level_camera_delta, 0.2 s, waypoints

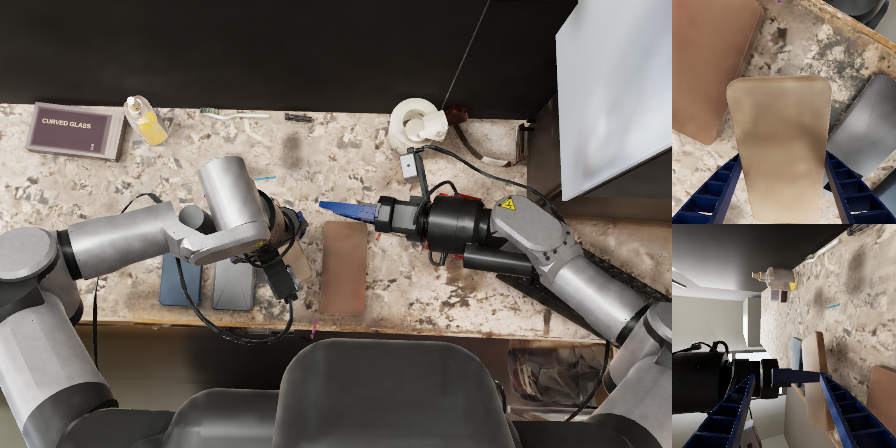R -3 1022 220, -93 30 22, 32 95 6, 64. L -104 1113 178, 11 99 -4, -89 8 -46, 75. Camera 1164, 0 98 19, 100 0 0

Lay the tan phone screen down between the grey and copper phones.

R500500500500500500499 L513511478505537508480
